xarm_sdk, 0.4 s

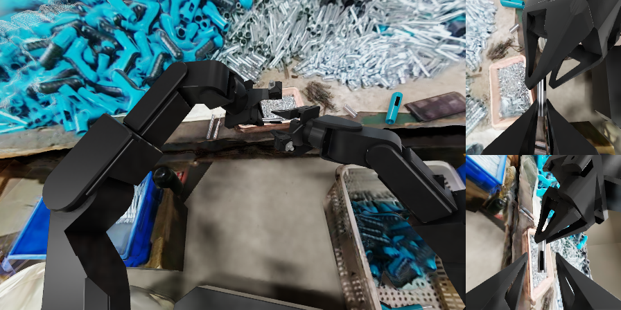R 584 29 719, 50 79 -36, 56 3 83, 46. L 587 68 717, 19 -52 -83, -98 -5 -19, 13. Camera 243 41 1149, 48 15 -86, 17 -98 -8
right.set_servo_cartesian([584.3, 28.8, 719.4, 113.7, -25.3, 137.1])
right.set_gripper_position(391)
left.set_servo_cartesian([587.3, 68.4, 716.9, -167.4, -31.6, -93.5])
left.set_gripper_position(107)

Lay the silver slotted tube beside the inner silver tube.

right.set_servo_cartesian([572.3, -15.8, 735.1, 112.5, -28.2, 133.4])
right.set_gripper_position(402)
left.set_servo_cartesian([586.6, 79.3, 718.6, -167.4, -31.5, -93.6])
left.set_gripper_position(0)
